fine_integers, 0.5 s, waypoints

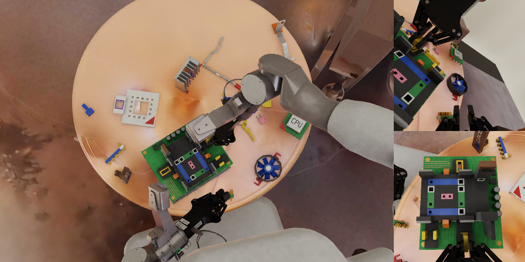R 357 -78 89, -13 48 -87, 97 25 -1, 7. L 218 -67 89, 39 -88 -25, -57 -45 68, 13. Camera 113 32 1304, 22 -7 -97, -30 -95 0
35699,-7842,8893,-16498,-21312,-4260,668,21757,-6700,8899,18813,-3461,8354,1258

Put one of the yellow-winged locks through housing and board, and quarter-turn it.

35683,-7761,8703,-19368,-19188,-5034,0,21759,-6701,8903,18831,-3458,8359,1208
